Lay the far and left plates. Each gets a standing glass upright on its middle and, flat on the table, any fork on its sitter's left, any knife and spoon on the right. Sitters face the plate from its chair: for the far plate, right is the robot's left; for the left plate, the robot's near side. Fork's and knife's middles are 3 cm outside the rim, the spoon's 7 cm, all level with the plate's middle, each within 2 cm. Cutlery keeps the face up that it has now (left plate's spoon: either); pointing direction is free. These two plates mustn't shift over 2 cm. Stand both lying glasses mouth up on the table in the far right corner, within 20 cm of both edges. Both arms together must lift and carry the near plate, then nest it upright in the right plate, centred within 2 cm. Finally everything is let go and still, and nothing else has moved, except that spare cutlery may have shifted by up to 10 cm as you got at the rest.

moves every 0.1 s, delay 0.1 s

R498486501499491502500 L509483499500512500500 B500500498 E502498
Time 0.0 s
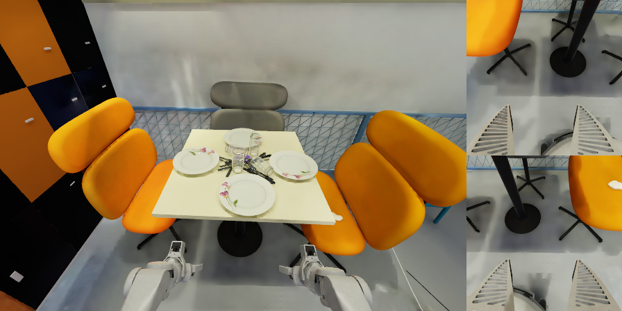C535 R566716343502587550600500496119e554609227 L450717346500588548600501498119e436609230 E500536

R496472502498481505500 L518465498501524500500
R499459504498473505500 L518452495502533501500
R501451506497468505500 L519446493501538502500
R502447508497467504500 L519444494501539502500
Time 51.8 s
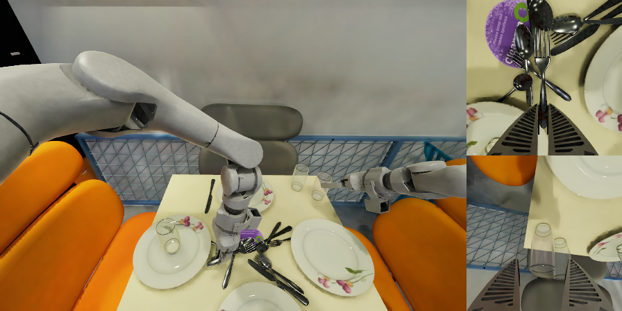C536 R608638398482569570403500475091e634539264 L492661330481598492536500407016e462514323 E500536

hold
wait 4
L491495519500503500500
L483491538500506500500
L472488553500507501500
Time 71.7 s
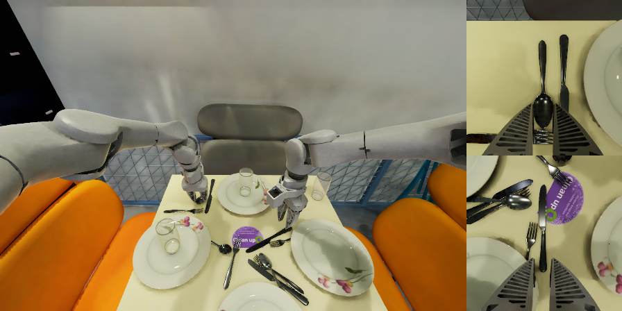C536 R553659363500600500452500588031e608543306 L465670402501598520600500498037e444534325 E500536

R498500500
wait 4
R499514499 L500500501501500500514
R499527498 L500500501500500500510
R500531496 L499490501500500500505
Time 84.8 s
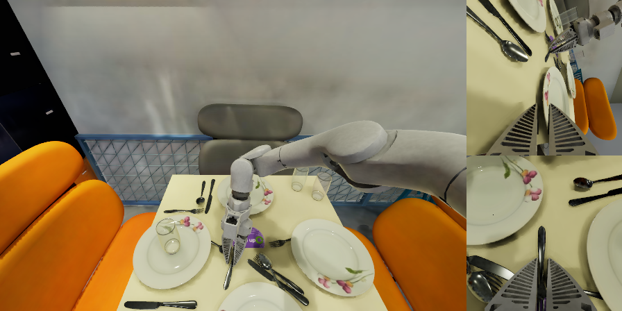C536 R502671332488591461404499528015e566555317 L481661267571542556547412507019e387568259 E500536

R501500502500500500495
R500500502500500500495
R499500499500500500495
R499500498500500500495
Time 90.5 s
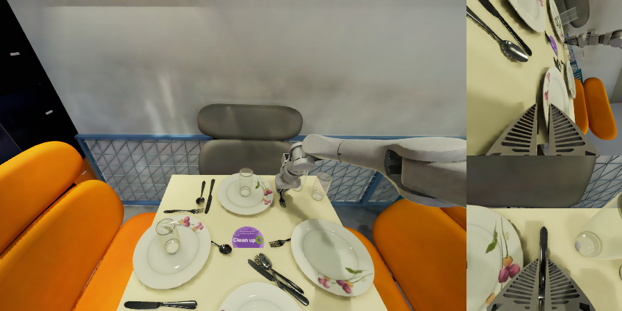C536 R561670416501591541600499499009e589561311 L481661267571542556547412507019e387568259 E500536

R500500500500500500516
R500491500500500500509
R500482500
R495469493495509505500
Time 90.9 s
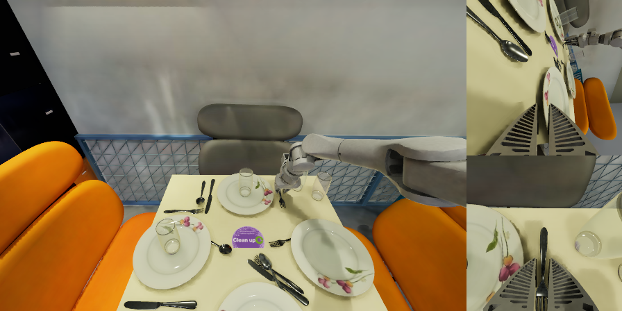C536 R561668416502591541600498499023e590560311 L481661267571542556547412507019e387568259 E500536

R490460486491518511500
R487468481490523516500
R487480477490527519500
R488488475492530521500
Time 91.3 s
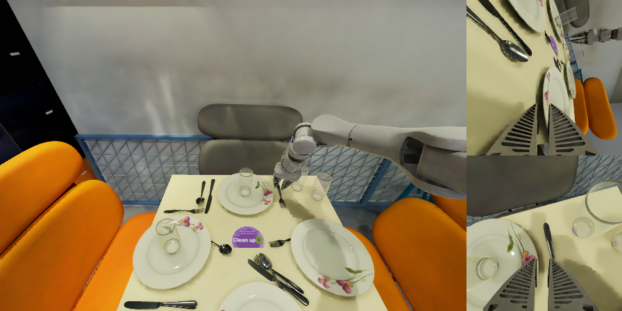C536 R556657411496595532597512477023e593556311 L481661267571542556547412507019e387568259 E500536

R488491474494531522500
R490492472496533522500
R491492471498534523500
R494492468501534524500
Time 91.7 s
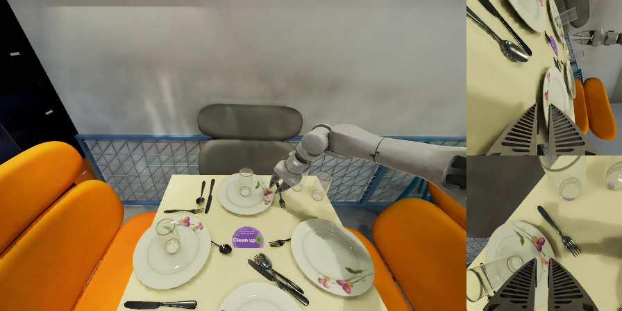C536 R547650400476592531564539434023e608561298 L481661267571542556547412507019e387568259 E500536

R496492466504535523500
R501490456506536523500e532528427
R505489448507536523500e516548412
R516497426504530522500e511550389
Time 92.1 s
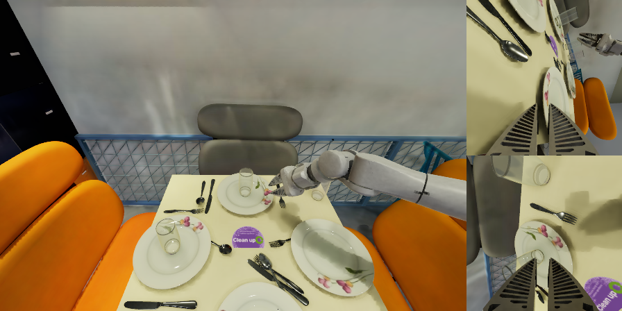C536 R543640392467577554513560421023e621568276 L481661267571542556547412507019e387568259 E500536

R525496408503527523500e506541364
R539495396501518519500e509517347
R552493385500510516500e507495331
R558497372502500509500e499478320
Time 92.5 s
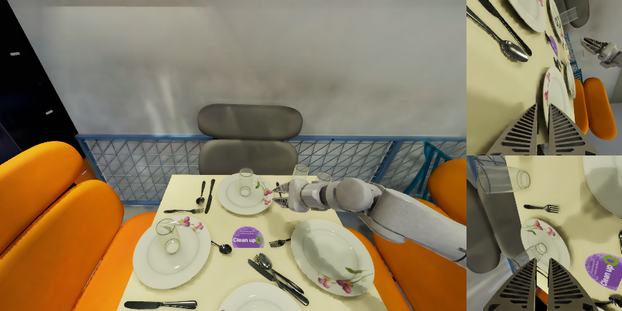C536 R544636378463568564487564424023e622579252 L481661267571542556547412507019e387568259 E500536

R565502361504493502500e488463313
R570511350508485493500e480447314
R573522339510479486500e475430322
R571535331513473479500e471420339
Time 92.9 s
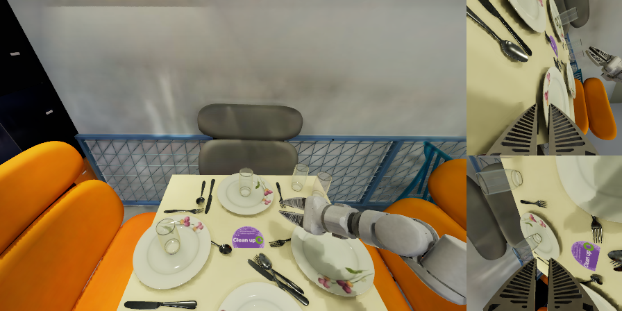C536 R547632359454558567484569430023e619580222 L481661267571542556547412507019e387568259 E500536

R563544326516468476500e467417363
R549553325517464475500e465427392
R534556331517462478500e465445421
R518546367507472486500e474463451
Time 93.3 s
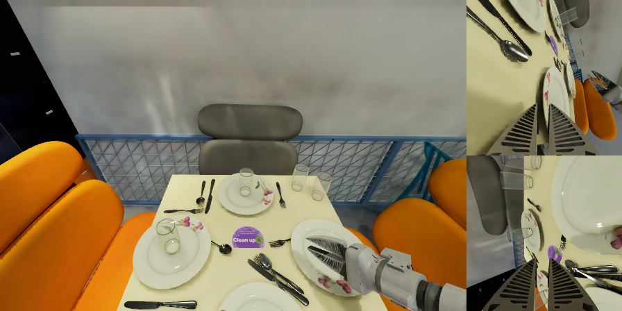C536 R561636332451552570513584447023e612568191 L481661267571542556547412507019e387568259 E500536

R511538388507475492500e479480470
R505521436505485498500
R506513459510487498500
R503508470509489498500
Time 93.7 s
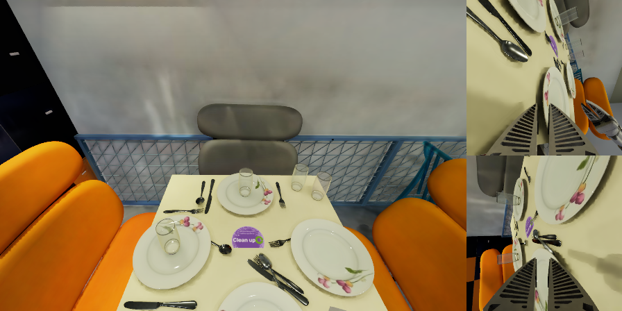C536 R565650292438552558541585467023e604559178 L481661267571542556547412507019e387568259 E500536

R504513466510488500500
R504519456514482499500
R504521472510487499500
R501518494505495500500
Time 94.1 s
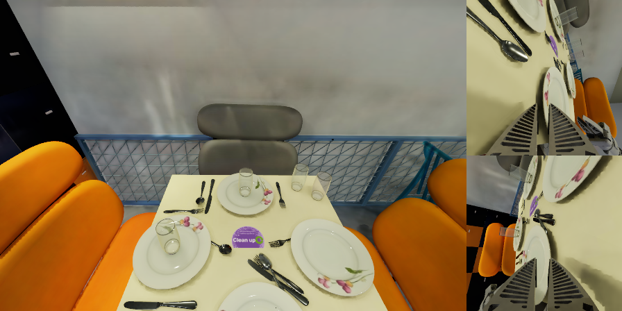C536 R565657273426544550548587493023e604560179 L481661267571542556547412507019e387568259 E500536

R500509503503499500500e497513505
R502501505e497507502
R501498504
R501499502
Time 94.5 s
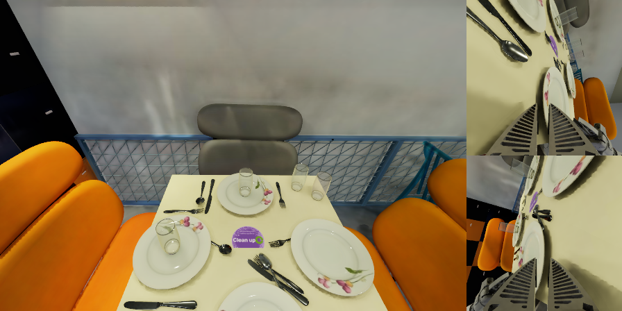C536 R565661272425543550548587498023e604563180 L481661267571542556547412507019e387568259 E500536

R501499502
R501498502
R501499502
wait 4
R489508508500500500495 L512508510
R477516517500500500495 L523516519
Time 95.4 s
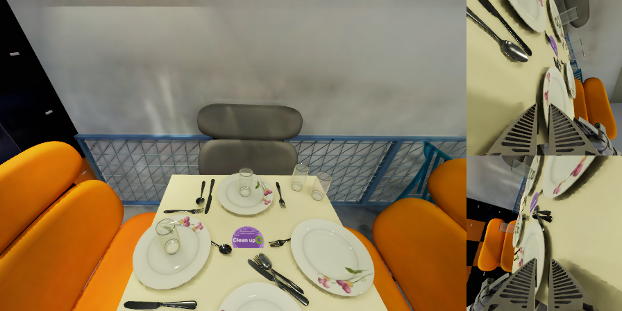C536 R565662273425543550548588498022e604564181 L481662268571542556547412507019e388569260 E500536

R473515520 L527515521
R475510519 L525511519
R481506513 L518506515
R486503509 L512503512
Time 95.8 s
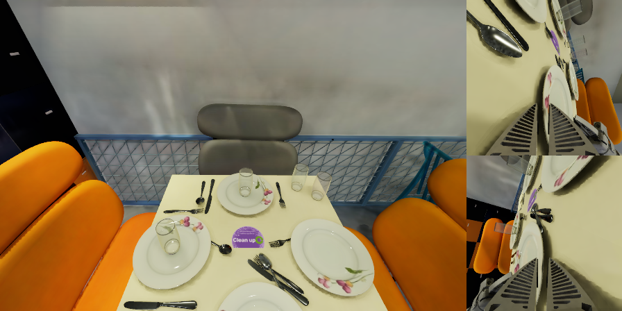C536 R556667280425543550548587498018e601570183 L491667275571542556547412507019e392575264 E500536

R492502505 L506502507e501502498
R496501502 L502500503e499500496
R498501500 L500501495
R498501499 L500501497
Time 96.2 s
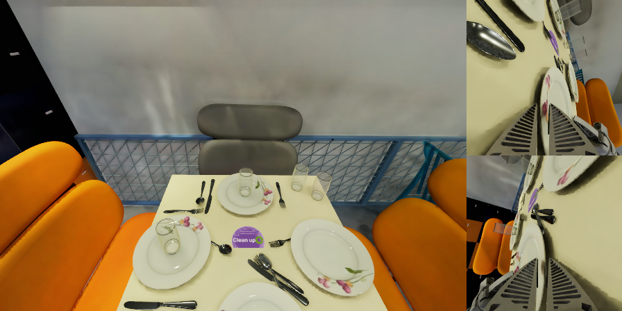C536 R554667282425543550548587498018e601572184 L493668278571542557547412506019e393576265 E500536

R498501498 L500501498
L500500498
hold
hold
hold
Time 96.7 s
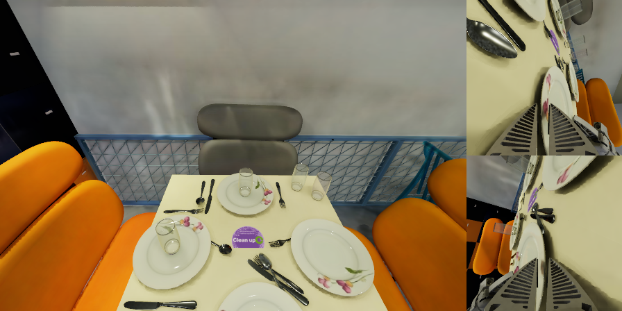C536 R553668281425543550548587498018e601572184 L493668278571542557547412507019e393576265 E500536

R499500500500500500495 L501500500500499500495
R500500500500500500495 L500500500500499500495
R500499500500500500493 L500500501500500500492
R500499500500500500494 L499500502501500500493
R500499501500500500495 L500500501500500500495
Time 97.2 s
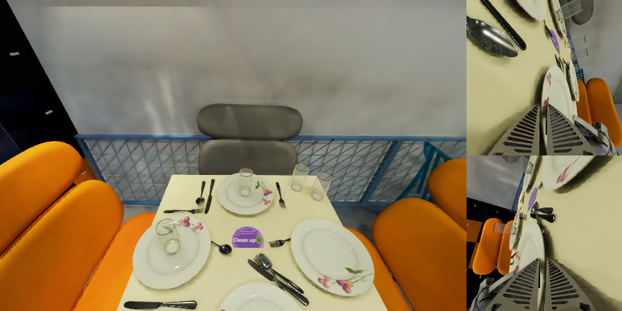C536 R553668281425543550548587498010e600572184 L493668277571542557547412507010e393576265 E500536

R500499501500500500495 L500500501500500500495
R500499501500499500495 L500500501500500500495
R500500500500499500505 L500500500500500500505
hold
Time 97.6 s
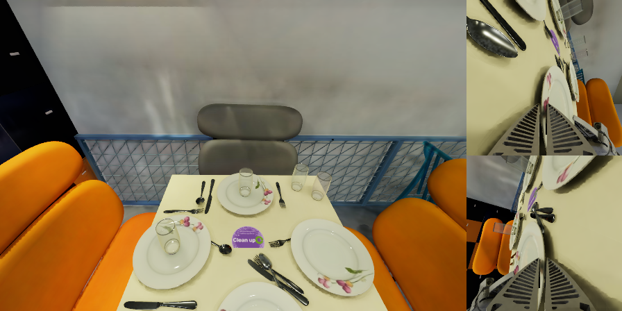C536 R553668281425543550548587498010e601572184 L493668277571542557547412507010e393576265 E500536

R500495500 L500495500
R500491500 L500491500
R500484500 L500484500
R500479500 L500478500
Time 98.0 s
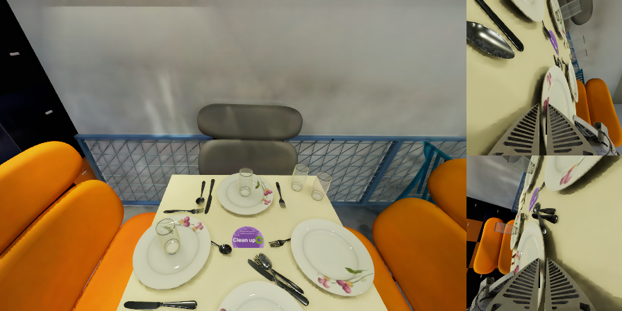C536 R553665281424543549549587498010e601570183 L493666277571543557547412507010e392575265 E500536

R499477499 L500476501
R499478499 L499477502
R499488498 L500487502
R500497498 L500496502
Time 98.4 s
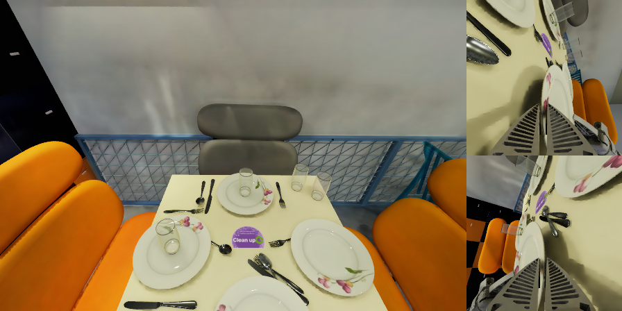C536 R553657282424543549549587498010e602566180 L493657277571543557547412507010e388569264 E500536

hold
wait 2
R512500508500503500500 L512499513500502500500
R524499517500505500500 L524499527500505500500
R534499525500507500500 L534498539501507500500
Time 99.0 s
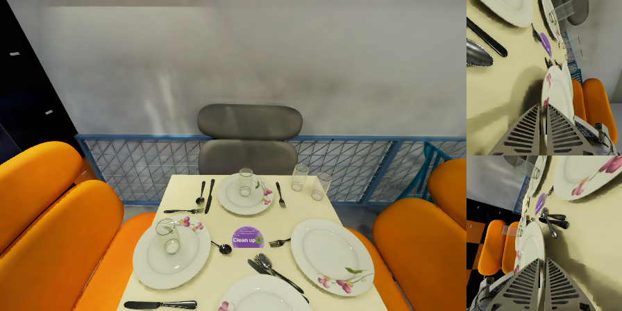C536 R556656283426543551548587497010e603565181 L496657280571543555548412507010e388568266 E500536

R538498530501507500500 L539497546501507499500
R539498531501507500500 L540497547501507499500
R539499530501507500500 L541497546501508500500
R539499530501507500500 L541497546501508500500
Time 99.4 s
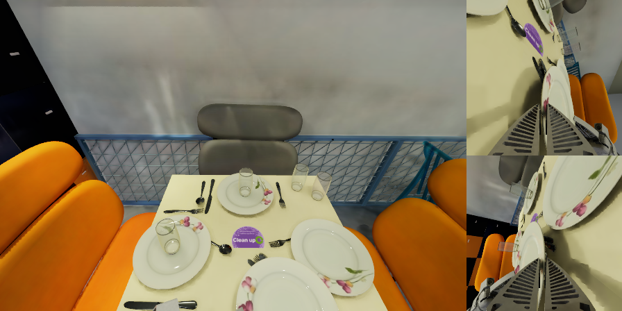C536 R571656293431543558548588492010e605569185 L511657297577543548548412502010e392565279 E500536

R539498530500507500500 L541497546501508500500
R539498530500507500500e503515517 L541497545501508500500
R538499530500508500500e502516517 L542498545501508500500
R538499531501508500500 L542498545501508500500
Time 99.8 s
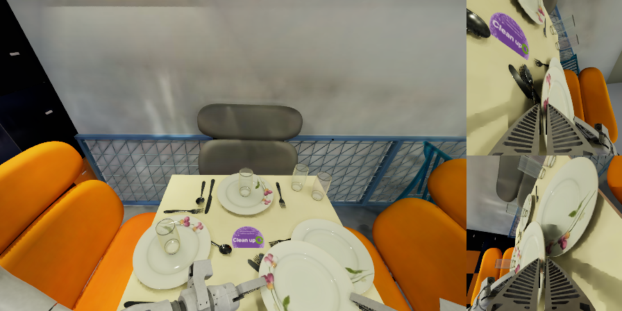C536 R585655303436543564546588487009e607573190 L526656313581543540548412498010e399563292 E500536

R538499531501507499500 L542498544501508500500e525496528
R539498532501507499500 L543498543501509500500e526497525
R538500530500507500500 L542502540499508500500
R538499531500508500500 L542502539499508500500
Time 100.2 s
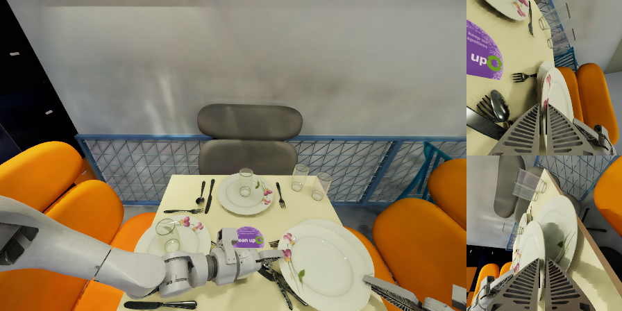C536 R601655314444543571545588483010e610578198 L543655331585542532547412491010e409560304 E500536

R537498532501508499500 L542500541500508500500
R529507525501505499500 L532508530501506500500
R521515518500504499500 L523516520501504500500e529511508
R512516511 L512518509
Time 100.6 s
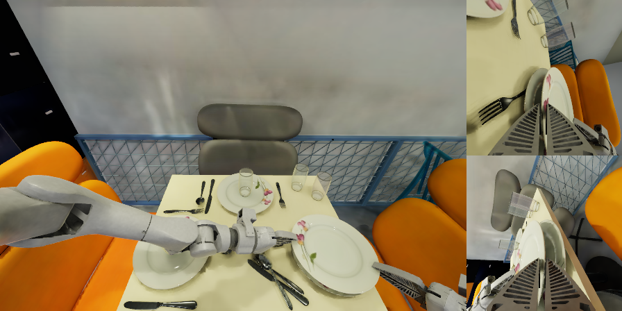C536 R615657325451542576542588478009e612582207 L560658348588542523546412487010e425560314 E500536

R506514506e496511512 L505516501
R503508504e497507508 L502509498
R502502503 L501504498
R502500502 L501501498
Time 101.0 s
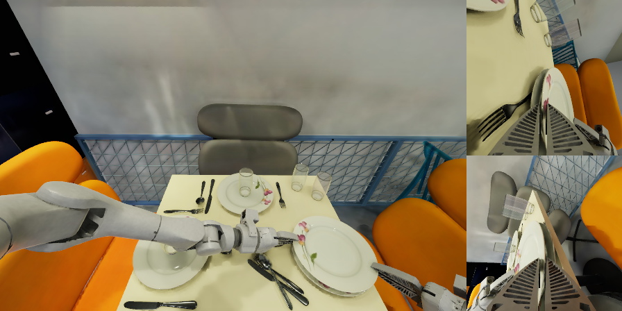C536 R617662326452543577543588477010e611585210 L562662350588542523546412486010e430563314 E500536

R502500502 L501501498
R502500502 L501501498
R502500502 L501501498
R501500502 L501500498
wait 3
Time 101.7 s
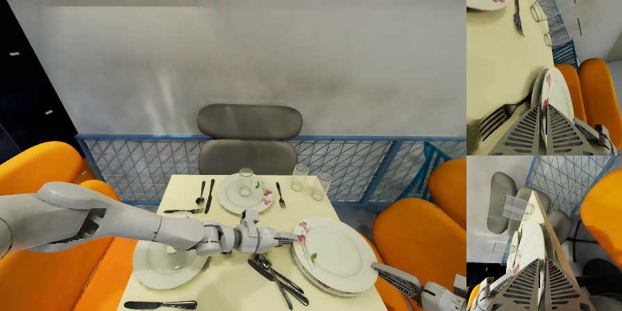C536 R617662326453543577543587477009e611585210 L562663349588542523546412486010e430563314 E500536

hold
R500500500500500500514 L500500499500501500514
R500499500500500500506 L500500499500501500506
L500499502
L499499503
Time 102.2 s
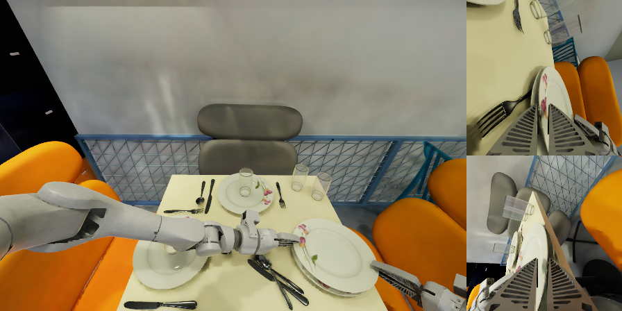C536 R618662327453543577543587477018e611585211 L562663348588542521546412486018e430563314 E500536

R504499497 L494498504
R509498494 L489497505
R517495490 L481495504
R521493486 L477492504
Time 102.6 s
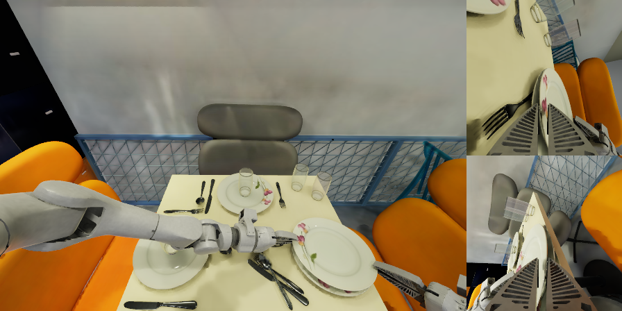C536 R620660326453542577542588478016e612584210 L559662350588542522545412486016e428561314 E500536

R522476478 L470474500
R522461471 L465458495
R513465470 L468459496e456474483
R508475473 L474467499e464481482
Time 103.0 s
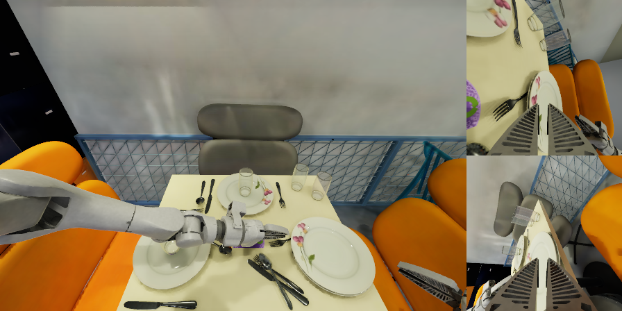C536 R629647319453542578543588479016e616577206 L549649348588542521545412486016e416553312 E500536

R504488484 L484486498
R500500492 L493497500
R500501497 L498501500
R500501498 L498501500
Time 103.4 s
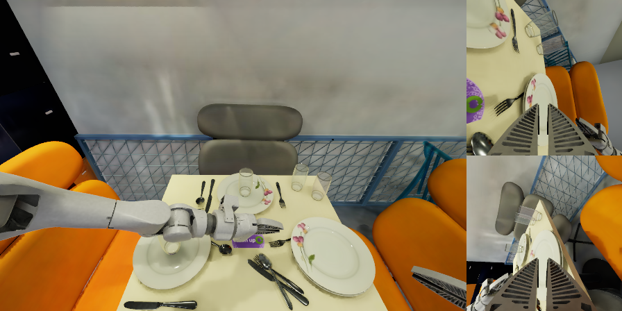C536 R630643314453543577543587478016e617572202 L544643348588542522545412486016e408549308 E500536

R500501498
R500501498
hold
hold
